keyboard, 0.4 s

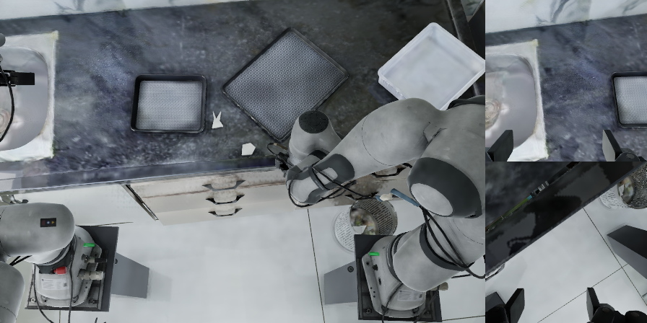R 174 1288 377, 0 99 -10, 87 -5 -49, 65. L -525 920 513, 3 87 49, 100 0 -5, 89. Camera 1326, 1 95 32, 100 -1 0

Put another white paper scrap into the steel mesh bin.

R> a45 r25 w27 i2 q8 j1
